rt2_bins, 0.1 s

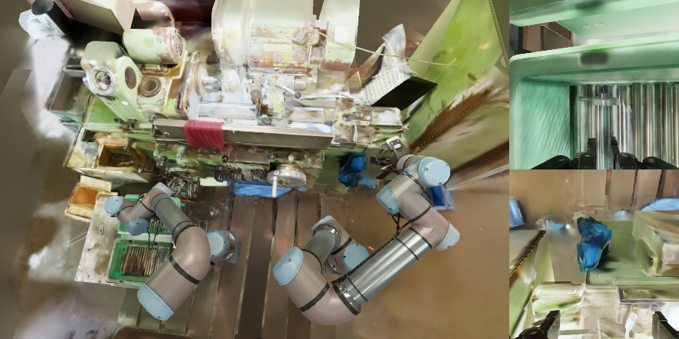R 376 -364 408, 46 2 -89, 1 100 3, 88. L 104 594 93, 0 -34 -94, -1 94 -34, 15. Camera -27 66 1363, 32 8 -95, 10 -99 -5

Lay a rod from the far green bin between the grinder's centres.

0 128 128 128 128 128 128 0 128 131 135 130 128 128 209
